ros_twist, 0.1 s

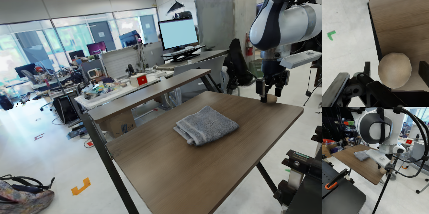R 549 -247 20, 0 0 -100, 24 97 0, 74. Camera 285 416 341, 80 -45 -40, -56 -80 -21

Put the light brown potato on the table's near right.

twist: {linear: {x: -0.003, y: -0.001, z: 0.004}, angular: {x: 0.00, y: 0.00, z: 0.00}}
gripper: {position: 0.074}
